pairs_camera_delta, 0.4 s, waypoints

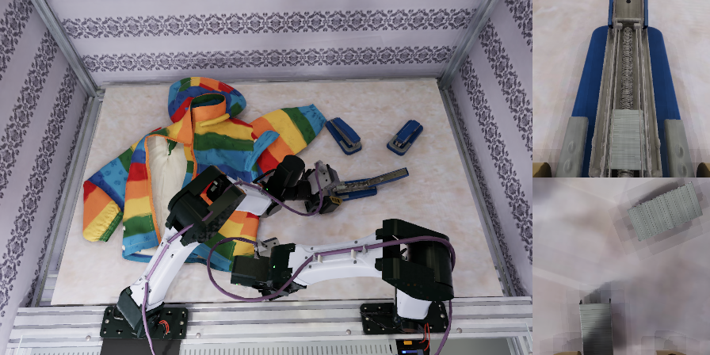R 27 259 930, -1 33 95, 95 -30 12, 28. L 192 38 1058, 92 3 40, 19 85 -50, 59. Camera 953, -1 -49 -87

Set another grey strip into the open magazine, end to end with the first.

R: position x=-8 y=+1 z=+6 rotation rx=+0.3 ry=-1.8 rz=+0.1 grip=+1 | L: position x=+0 y=+0 z=+0 rotation rx=+0.1 ry=+0.3 rz=+0.8 grip=-15
